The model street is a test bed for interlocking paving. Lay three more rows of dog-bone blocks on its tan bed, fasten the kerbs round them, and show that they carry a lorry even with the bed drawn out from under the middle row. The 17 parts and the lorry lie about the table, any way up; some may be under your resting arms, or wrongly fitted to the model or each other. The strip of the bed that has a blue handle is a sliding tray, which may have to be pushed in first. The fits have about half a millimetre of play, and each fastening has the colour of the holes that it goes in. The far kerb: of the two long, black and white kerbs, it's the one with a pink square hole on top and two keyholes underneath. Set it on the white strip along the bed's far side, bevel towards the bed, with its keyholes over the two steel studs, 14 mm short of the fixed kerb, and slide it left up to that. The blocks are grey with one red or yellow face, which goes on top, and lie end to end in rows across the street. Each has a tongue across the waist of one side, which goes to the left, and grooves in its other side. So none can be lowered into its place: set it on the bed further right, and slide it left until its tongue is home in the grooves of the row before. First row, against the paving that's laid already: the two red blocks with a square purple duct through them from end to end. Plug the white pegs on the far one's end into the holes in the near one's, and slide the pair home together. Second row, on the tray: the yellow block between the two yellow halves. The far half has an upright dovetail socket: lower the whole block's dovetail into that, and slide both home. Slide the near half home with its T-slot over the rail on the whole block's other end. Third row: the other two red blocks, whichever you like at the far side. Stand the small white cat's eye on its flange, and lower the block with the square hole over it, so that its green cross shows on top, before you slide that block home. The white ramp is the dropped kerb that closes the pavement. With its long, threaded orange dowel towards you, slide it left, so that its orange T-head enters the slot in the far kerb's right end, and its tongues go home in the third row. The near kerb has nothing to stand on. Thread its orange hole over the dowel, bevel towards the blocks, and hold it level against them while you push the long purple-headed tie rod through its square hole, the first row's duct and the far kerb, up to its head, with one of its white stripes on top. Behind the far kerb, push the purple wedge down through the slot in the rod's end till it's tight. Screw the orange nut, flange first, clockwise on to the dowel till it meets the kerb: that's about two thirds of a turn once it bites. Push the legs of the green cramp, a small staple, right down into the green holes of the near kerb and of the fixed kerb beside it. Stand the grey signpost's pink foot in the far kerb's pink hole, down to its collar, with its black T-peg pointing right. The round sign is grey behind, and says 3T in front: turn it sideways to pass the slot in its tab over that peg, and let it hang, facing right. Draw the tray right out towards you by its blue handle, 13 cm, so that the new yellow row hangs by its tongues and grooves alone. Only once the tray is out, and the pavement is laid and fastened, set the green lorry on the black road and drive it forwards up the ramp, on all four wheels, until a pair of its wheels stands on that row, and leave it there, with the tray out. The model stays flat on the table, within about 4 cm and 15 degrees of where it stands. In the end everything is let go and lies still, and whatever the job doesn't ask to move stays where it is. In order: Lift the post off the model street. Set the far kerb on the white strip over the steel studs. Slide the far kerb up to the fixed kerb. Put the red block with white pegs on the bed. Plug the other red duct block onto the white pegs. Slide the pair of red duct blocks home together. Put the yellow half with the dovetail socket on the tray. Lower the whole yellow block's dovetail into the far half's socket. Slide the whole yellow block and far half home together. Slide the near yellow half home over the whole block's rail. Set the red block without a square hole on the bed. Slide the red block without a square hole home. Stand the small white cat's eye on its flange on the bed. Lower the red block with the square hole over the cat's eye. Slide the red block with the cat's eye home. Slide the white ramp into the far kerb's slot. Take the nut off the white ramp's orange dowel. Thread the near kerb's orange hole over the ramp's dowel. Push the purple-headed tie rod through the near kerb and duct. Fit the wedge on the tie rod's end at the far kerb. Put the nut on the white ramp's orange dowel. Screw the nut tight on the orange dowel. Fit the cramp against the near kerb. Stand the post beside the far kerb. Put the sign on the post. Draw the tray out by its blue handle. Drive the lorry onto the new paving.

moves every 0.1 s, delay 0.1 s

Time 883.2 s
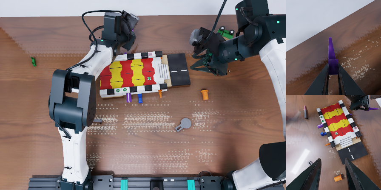C569 R536635326436576514527504596040 L486675388531560573584519448016

L529451477521522508490
L520459482516516505490
L517461482515515505490
L516462483516513505490
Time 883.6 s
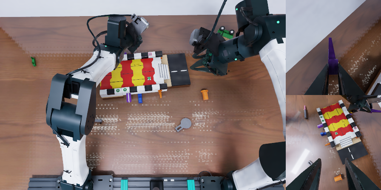C569 R536635326436576514527504596040 L494668383542551575571533438016

L516462481516513505490
L513464485513510503490
L510465486512509502490
L507466487512508502490
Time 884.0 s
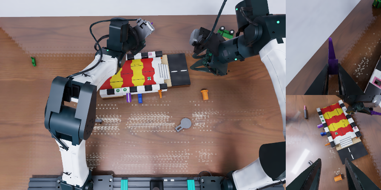C569 R536635326436576514527504596040 L499665379548546575563542434016

L507467486511508502490
L508467487511507501490
L508467488511507501490
L507468487511506501490
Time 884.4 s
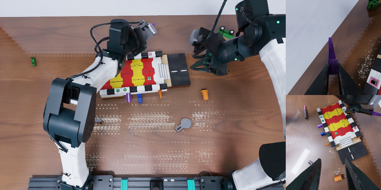C569 R536635326436576514527504596040 L501664377551543574558547433016

L507468487510506501490
L505469488509505501490
L503470491509504500490
L501471492508503499490
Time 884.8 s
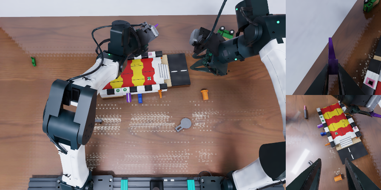C569 R536635326436576514527504596040 L503662376553541574554551433016

L500473493506503499490
L500473493506502499490
L500473493506502499490
L500473493506502499490
